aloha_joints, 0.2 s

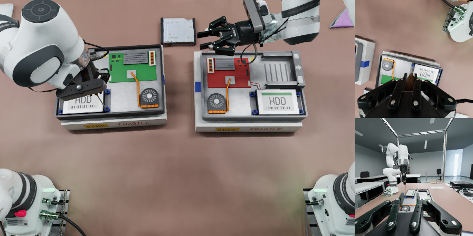R joints -4 21 30 -123 93 108 -141, 446 -56 301, -17 98 -5, 99 17 0, 39. L joints -44 -27 4 -152 1 125 123, 297 283 253, 1 0 -100, -29 96 0, 24. Camera -95 19 1042, 35 0 -94, 0 -100 0
[-0.772, -0.472, 0.074, -2.649, 0.019, 2.189, 2.147, 0.27, -0.078, 0.367, 0.518, -2.143, 1.627, 1.878, -2.469, 0.45]

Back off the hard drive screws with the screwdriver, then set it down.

[-0.771, -0.440, 0.077, -2.632, 0.018, 2.194, 2.150, 0.00, -0.078, 0.367, 0.518, -2.143, 1.627, 1.878, -2.469, 0.45]
